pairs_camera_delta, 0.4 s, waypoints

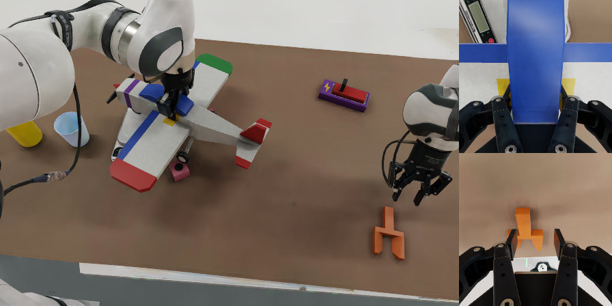R 448 116 852, -12 84 53, 98 20 -9, 50. L -136 -115 883, -9 53 85, 44 -74 51, 57. Camera 856, 2 -49 -87

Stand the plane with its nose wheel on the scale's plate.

R: position x=+0 y=+0 z=+0 rotation rx=+0.4 ry=+0.0 rz=-0.5 grip=+1 | L: position x=-21 y=+0 z=-8 rotation rx=+2.2 ry=+2.1 rz=-3.9 grip=-41
